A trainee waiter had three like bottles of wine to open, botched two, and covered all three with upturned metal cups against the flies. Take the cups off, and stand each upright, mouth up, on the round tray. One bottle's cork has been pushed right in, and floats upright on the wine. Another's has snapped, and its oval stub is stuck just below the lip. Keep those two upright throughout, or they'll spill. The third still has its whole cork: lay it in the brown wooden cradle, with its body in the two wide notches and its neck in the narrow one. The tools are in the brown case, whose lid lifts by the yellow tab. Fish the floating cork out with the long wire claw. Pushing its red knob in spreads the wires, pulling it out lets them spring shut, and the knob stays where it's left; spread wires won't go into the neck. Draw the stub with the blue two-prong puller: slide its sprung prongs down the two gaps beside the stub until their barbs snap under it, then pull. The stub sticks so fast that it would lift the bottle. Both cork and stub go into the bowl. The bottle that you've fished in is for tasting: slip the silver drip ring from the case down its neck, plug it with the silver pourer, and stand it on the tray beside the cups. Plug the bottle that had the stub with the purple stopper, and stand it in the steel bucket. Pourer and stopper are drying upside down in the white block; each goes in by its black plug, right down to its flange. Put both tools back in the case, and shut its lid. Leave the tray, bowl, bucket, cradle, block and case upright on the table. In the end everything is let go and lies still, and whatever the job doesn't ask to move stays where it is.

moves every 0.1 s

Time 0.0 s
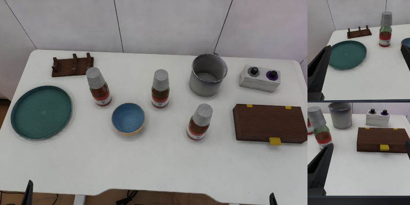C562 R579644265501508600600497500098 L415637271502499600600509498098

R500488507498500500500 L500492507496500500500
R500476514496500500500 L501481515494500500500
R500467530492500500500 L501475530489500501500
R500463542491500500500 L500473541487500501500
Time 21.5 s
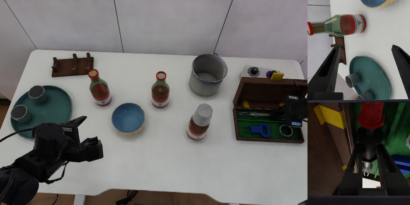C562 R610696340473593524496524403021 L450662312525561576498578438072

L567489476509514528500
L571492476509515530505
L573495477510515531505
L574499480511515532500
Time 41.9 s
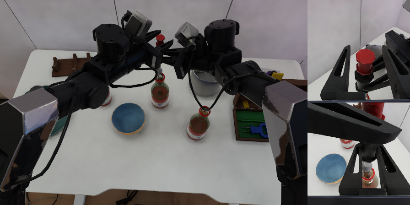C562 R501630355415533541543500590021 L506614358570515570571500430045

R504500503 L498503501
R503500503 L499502501
R501500502 L493502494
L487501487
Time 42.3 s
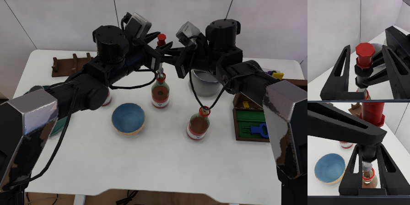C562 R502630356415533542544500590021 L505615357570517570571499429045

R500493500 L481500480
R500486500 L476497478
R500488500 L476508476499492500500
R500490500 L478518476497485501500
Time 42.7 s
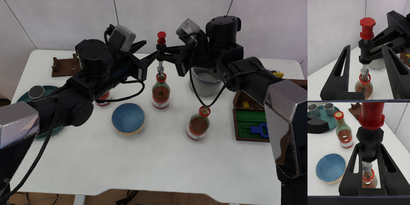C562 R502628356416534541544501590021 L495617350563517576577499436045

R500479500 L480532465496480501500
R500464500 L478538457496477501500
R497459496503499501490 L477542453497477502500
R494466491503496501490 L476541453499477502500
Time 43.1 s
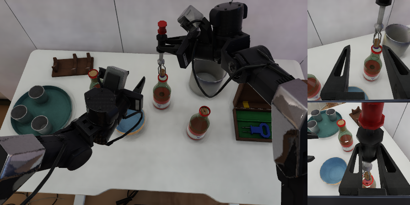C562 R502618356415534541544501590021 L484630335532520593595499468045

R486483478501490500490 L477541455501479501500
R479493467501485500490 L478541457502480501500
R472511463500480500490 L484533468501485502500
R469522465501478501490 L491528477500491503500
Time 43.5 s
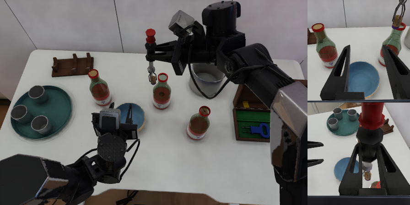C562 R494616344408533522523498597021 L475642321505516599600500494045

R470537472499480500490 L496513488501495501500
R471548477498481499490 L500506495
R473550480498483499490 L500502499
R474549481498485499490
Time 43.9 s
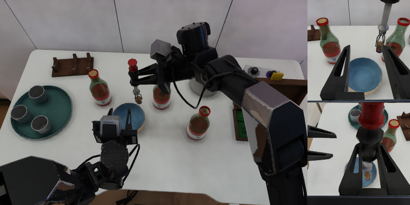C562 R483633335406533498498499600021 L475644320503516599600500497045

R475548481499487499490
R477547481499489500490
R485543486499493500490
R492539492499496500490
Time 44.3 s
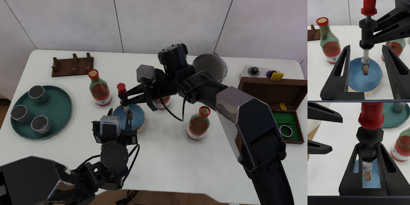C562 R475650330407533486485499599021 L475644319503516599600500497045

R497533496
R500530498
R501518498
R500507498
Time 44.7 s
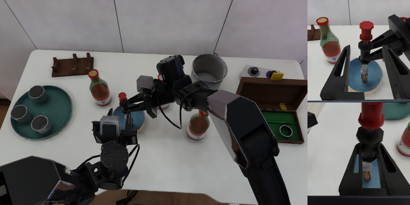C562 R475660329407534485485501599021 L475644319503516599600500497045

hold
R500498499
R500498499
R500498499
R500498499
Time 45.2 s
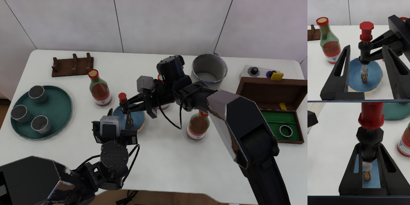C562 R475660329407533485484500599021 L475644319503516599600500497045

hold
hold
hold
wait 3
L502502514
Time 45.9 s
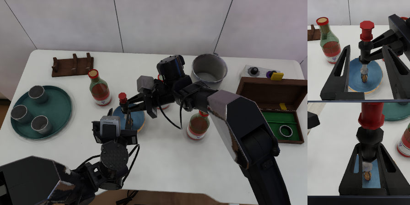C562 R475659329407533485484500599021 L475645320503516599600500497045

L504503527
L501502532
L499499530
L499498518
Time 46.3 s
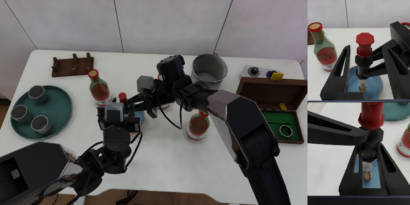C562 R475660329407533485484500599021 L476646329503516599600500497045

L499499508
L500499503500500500460
L500499503500500500460
L500498503500500500469
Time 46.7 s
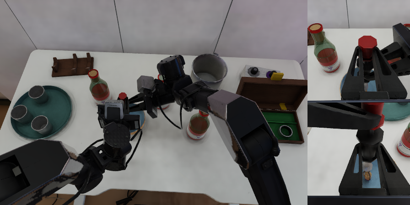C562 R475660329407533485484500599021 L476646331503516599600500497016

L500498502501500500485
L500498502501500500485
L500499502500500500485
hold
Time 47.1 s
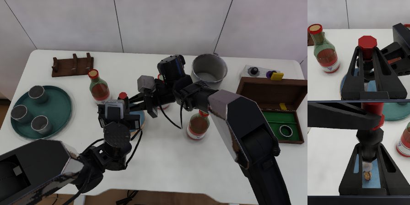C562 R475659329407533485484500599021 L476646331503516599600500497016

L500498501
hold
hold
L499507501
L499514501
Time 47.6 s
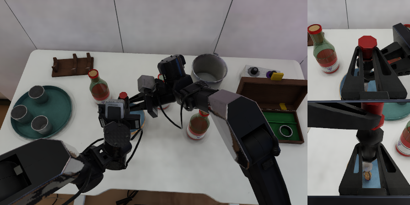C562 R476660330407533486485499599021 L476647331503515599600500497016

L499519500
R498499498 L499521500
R498499498 L499514500
R499499498 L499508500
